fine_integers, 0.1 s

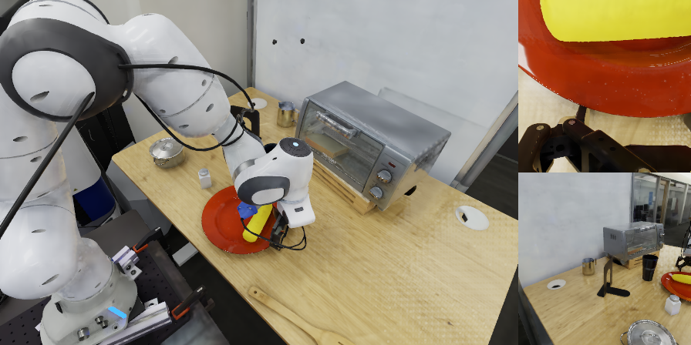R 456 -178 4, -3 1 -100, 93 36 -2, 88. Camera 107 -468 732, 46 53 -71, 75 -66 0
45585,-17807,416,-17694,-25668,153,8754

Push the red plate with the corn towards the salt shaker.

45212,-17391,855,-17865,-25892,-16,8789
